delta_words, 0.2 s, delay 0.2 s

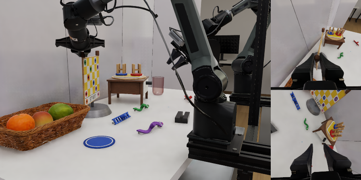R 163 88 1113, -68 72 14, -49 -58 65, 33. L -192 30 926, -7 50 86, 100 1 8, 16. Camera 282, 0 18 98, 100 0 0

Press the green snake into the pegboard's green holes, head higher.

R left 20 down 28 near 14 tipaway 14 ccw 11 tipright 8 close 1 L close 16
